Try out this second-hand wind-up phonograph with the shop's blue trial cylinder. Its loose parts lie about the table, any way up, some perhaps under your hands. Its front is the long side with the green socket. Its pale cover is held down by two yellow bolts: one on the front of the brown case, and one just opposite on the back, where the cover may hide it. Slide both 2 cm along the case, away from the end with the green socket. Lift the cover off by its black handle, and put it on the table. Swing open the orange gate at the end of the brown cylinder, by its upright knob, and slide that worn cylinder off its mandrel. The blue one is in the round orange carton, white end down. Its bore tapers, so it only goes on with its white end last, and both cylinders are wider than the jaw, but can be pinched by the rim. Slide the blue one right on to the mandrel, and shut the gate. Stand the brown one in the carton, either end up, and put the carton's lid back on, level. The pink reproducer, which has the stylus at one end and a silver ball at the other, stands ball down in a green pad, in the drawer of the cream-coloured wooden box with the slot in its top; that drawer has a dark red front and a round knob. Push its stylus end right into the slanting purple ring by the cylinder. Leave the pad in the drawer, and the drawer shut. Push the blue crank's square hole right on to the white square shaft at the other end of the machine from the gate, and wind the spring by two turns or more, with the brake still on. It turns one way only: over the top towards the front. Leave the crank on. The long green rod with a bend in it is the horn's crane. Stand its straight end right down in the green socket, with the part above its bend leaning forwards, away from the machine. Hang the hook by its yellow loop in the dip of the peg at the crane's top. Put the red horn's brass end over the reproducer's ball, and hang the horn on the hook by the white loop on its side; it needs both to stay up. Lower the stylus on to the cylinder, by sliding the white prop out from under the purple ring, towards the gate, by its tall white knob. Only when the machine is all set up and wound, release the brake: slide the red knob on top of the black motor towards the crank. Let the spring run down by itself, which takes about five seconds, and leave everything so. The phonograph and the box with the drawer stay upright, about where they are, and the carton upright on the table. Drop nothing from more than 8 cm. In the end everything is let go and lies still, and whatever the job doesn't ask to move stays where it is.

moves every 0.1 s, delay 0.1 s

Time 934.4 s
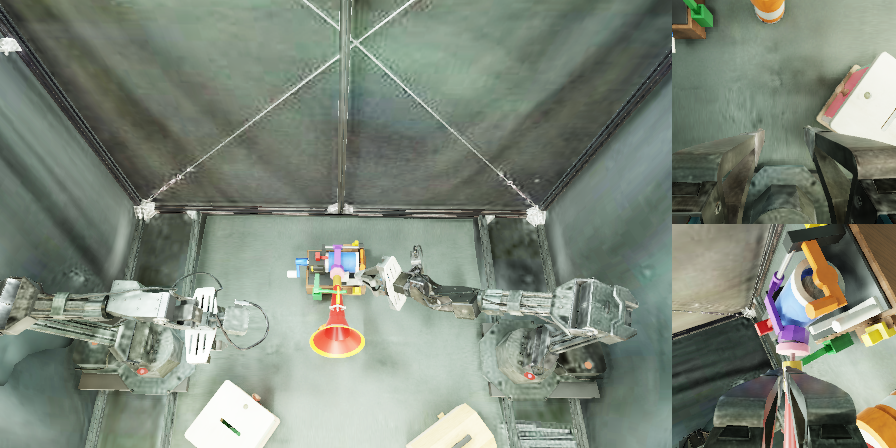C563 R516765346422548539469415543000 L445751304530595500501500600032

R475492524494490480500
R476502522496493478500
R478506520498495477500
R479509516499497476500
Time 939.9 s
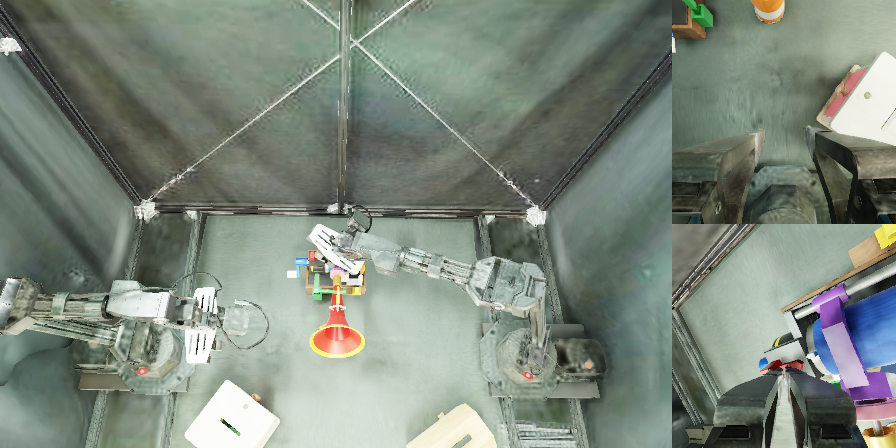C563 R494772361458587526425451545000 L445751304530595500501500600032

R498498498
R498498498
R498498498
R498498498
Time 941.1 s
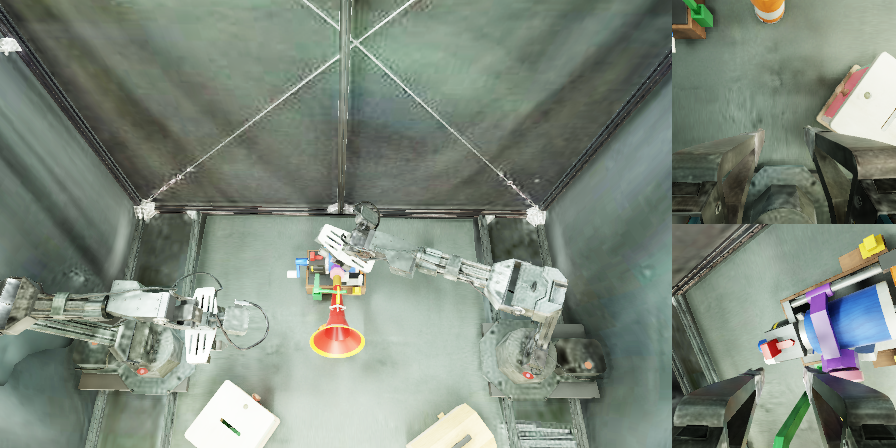C563 R500762356457587524420451533036 L445751304530595500501500600032

R543488485506481492500
R545491486505482492500
R534495491503489494500
R535497492503489494500
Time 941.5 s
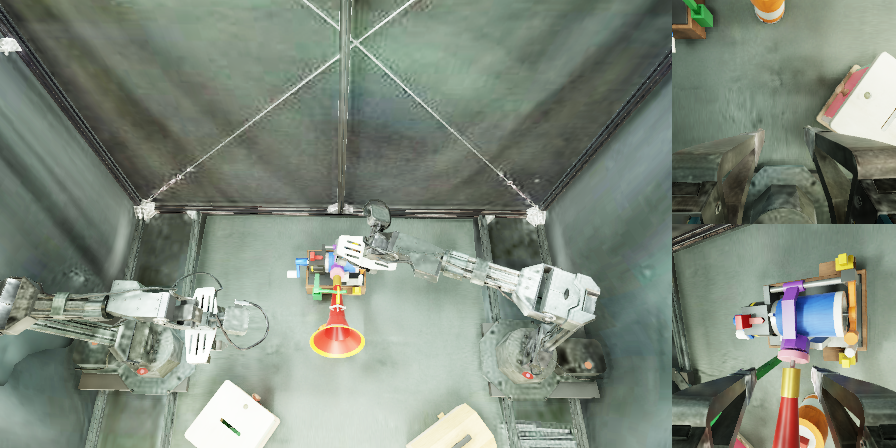C563 R513758350459589521410456509044 L445751304530595500501500600032

R539497490504486493500
R533497491503488494500
R534498491503488494500
R539499489504486493500
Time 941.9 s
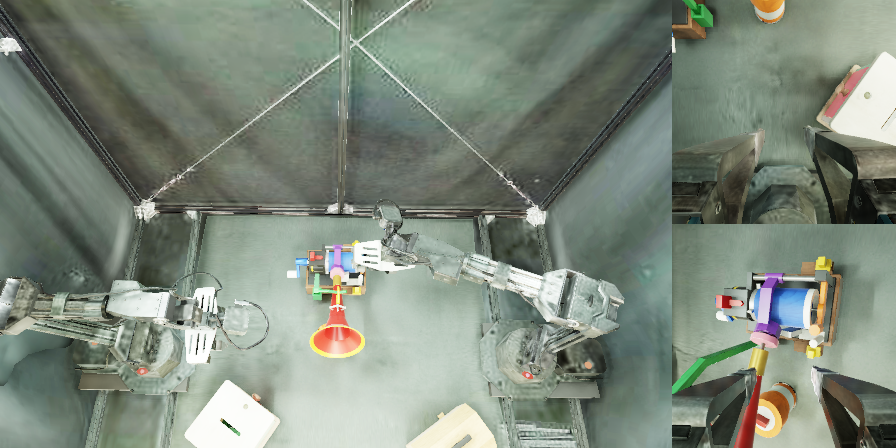C563 R523756346461590519408462491044 L445751304530595500501500600032

R533499491503489494500
R534500491503488494500
R539501490503485493500
R532501492502489494500
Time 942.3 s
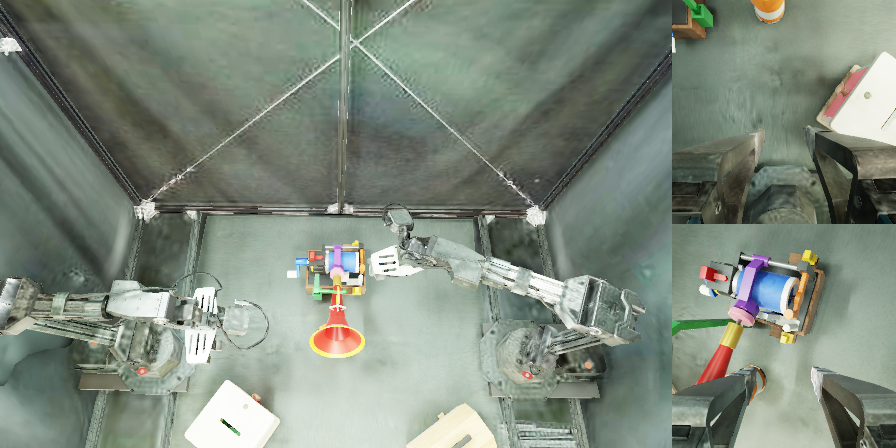C563 R533754343463591517409469473044 L445751304530595500501500600032

R533501491503489494500
R538502489504485493500
R532503491502488494500
R533504492502488494500
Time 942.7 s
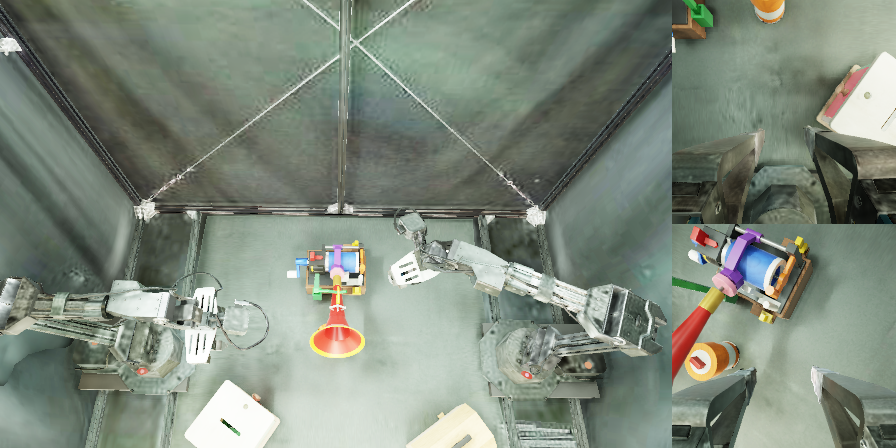C563 R544752339466592516414476455044 L445751304530595500501500600032

R537505489503486493500
R530504491502489494500
R532505490502488493500
R537506489503485492500
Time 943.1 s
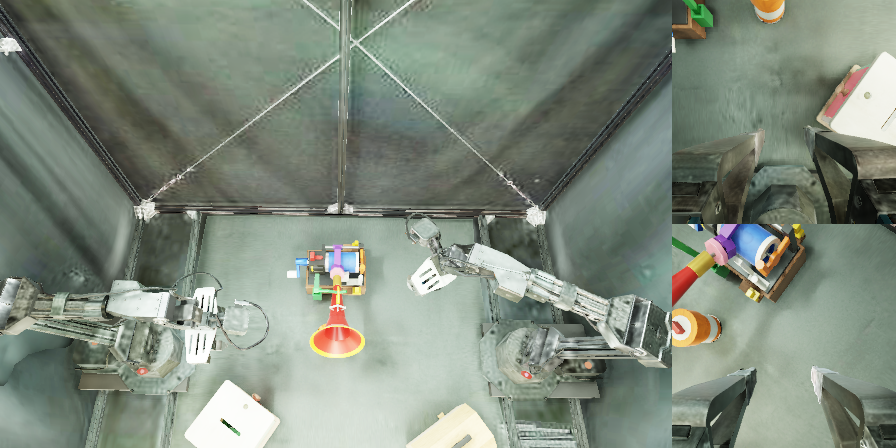C563 R554751336468593515422483440044 L445751304530595500501500600032

R532505491502489494500
R531506491502490494500
R531508490502489493500
R531507491502489493500
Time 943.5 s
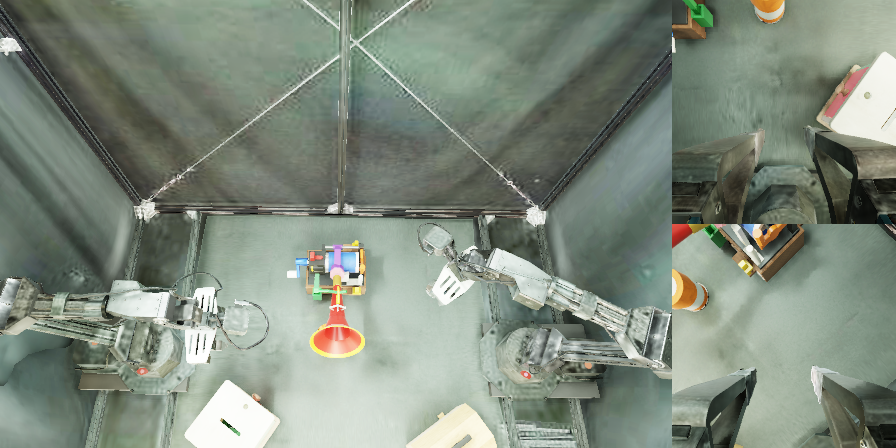C563 R564750332470594515432490427044 L445751304530595500501500600032

R521508495501493494500
R518508495500494495500
R517509495500494495500
R517509495500495495500
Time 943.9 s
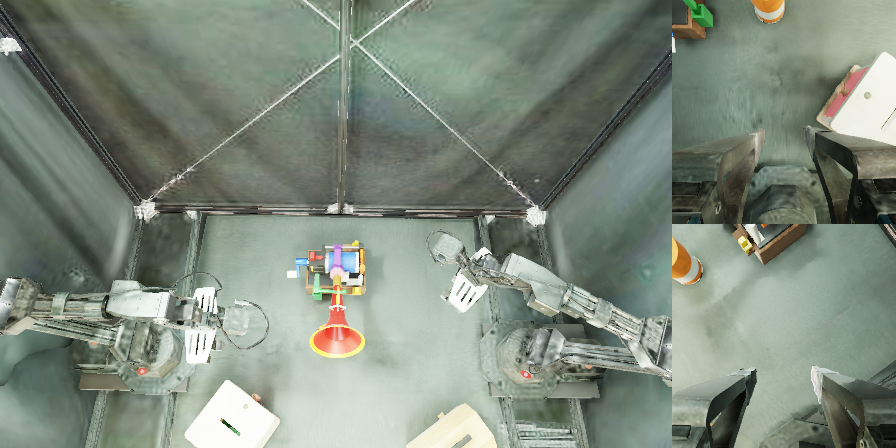C563 R571749330471594516440495420044 L445751304530595500501500600032

R515509496499496495500
R513509497499496495500
R512509497499497495500
R512509497499497496500
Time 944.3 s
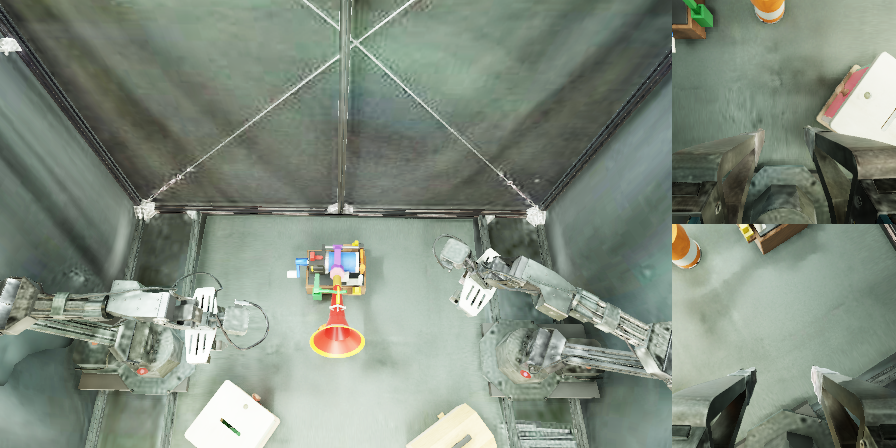C563 R575749329472595516445498416044 L445751304530595500501500600032

R511509497499497496500
R510510497498498496500
R507509498498499496500
R504509499498500496500
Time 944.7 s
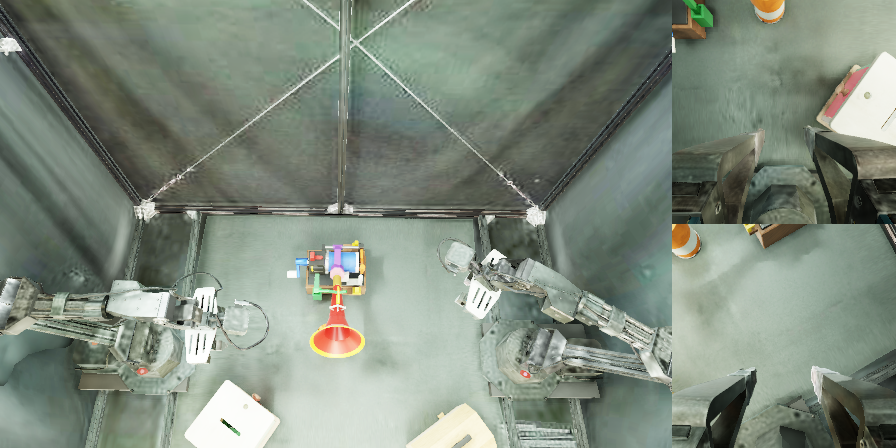C563 R578749328473595517449500414044 L445751304530595500501500600032

R503510499497500496500
R502510499497501497500
R502509499497501497500
R502509499498501497500
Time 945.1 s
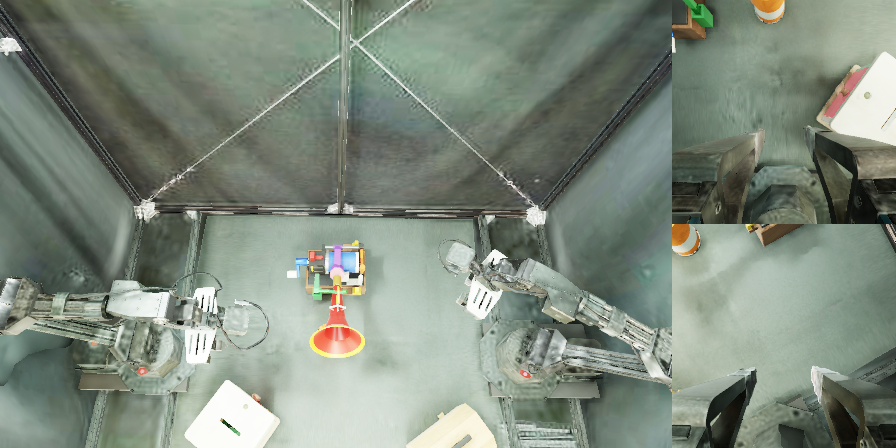C563 R578749328473595516449500414044 L445751304530595500501500600032

R502508500498501497500
R501505500
R501503500
hold
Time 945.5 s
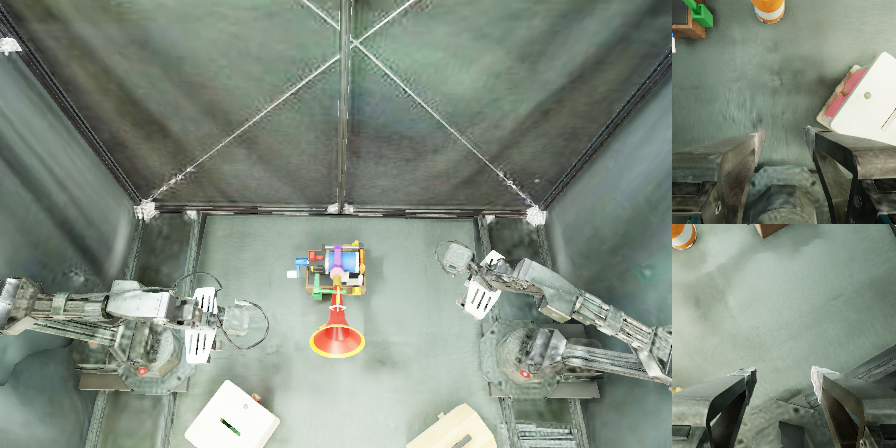C563 R578751328476596515449500414044 L445751304530595500501500600032

hold
hold
hold
hold
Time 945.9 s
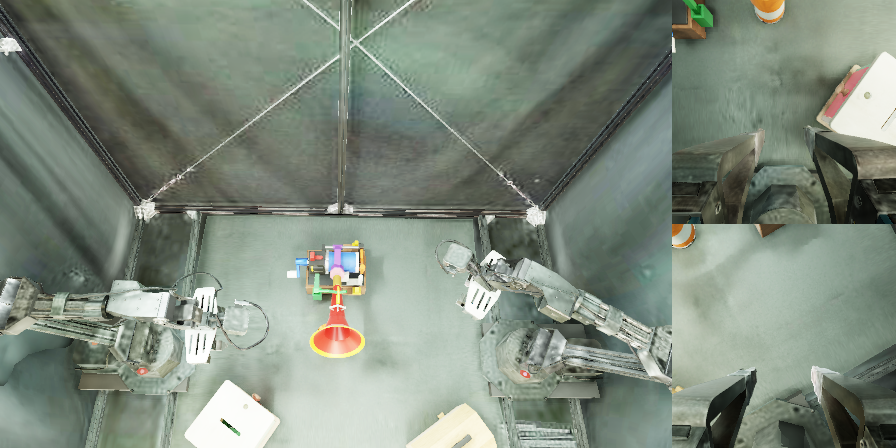C563 R578751328476596515449500414044 L445751304530595500501500600032

hold
hold
hold
hold
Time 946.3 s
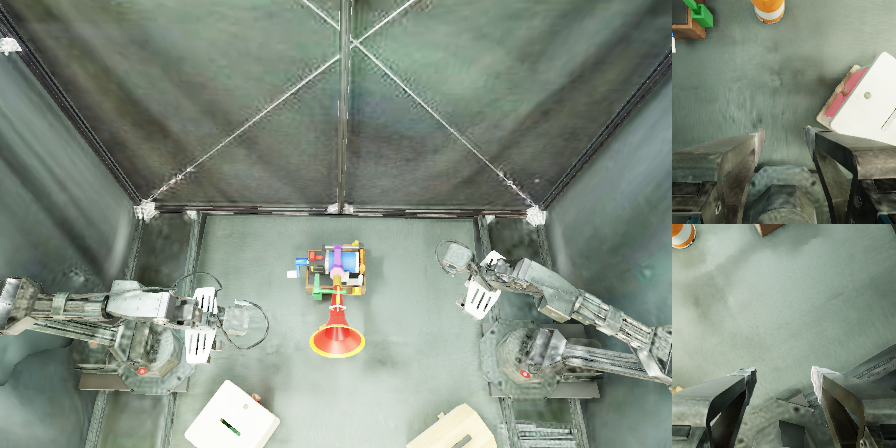C563 R578751328476596515449500414044 L445751304530595500501500600032

hold
hold
hold
hold
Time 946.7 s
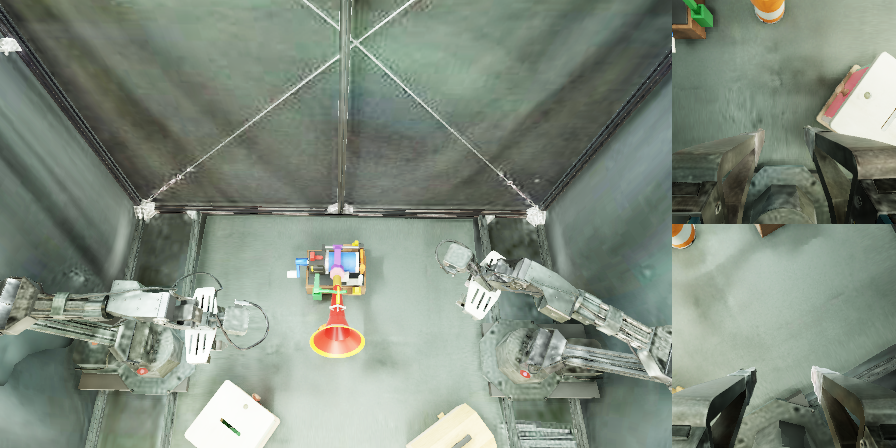C563 R578751328476596515449500414044 L445751304530595500501500600032

hold
hold
hold
hold
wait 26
done
